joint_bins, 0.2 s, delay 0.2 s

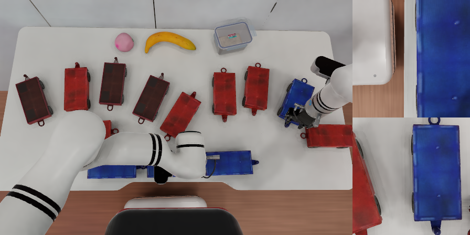R joints 40 67 -132 -65 -100 -75 222, 328 -403 104, -4 -8 -100, -45 -89 9, 35. L joints -87 -123 155 60 106 56 0, 211 -108 38, 0 -17 -98, 100 0 0, 21. Camera 149 -8 858, 25 -3 -97, -2 -100 3

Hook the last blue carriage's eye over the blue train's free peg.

128 141 126 148 125 138 118 138 128 128 128 128 128 128 128 0
